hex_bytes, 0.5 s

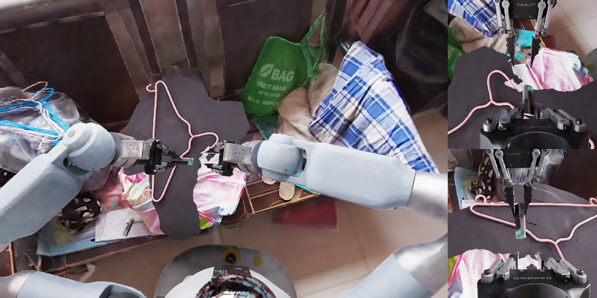R -48 933 265, -56 80 22, 11 -19 98, 31. L -131 931 259, 49 86 14, -7 19 -98, 19. Camera 1319, 0 95 30, 100 0 0

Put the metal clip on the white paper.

4D08AB6927377B097AB15590A0265D957915592F2E
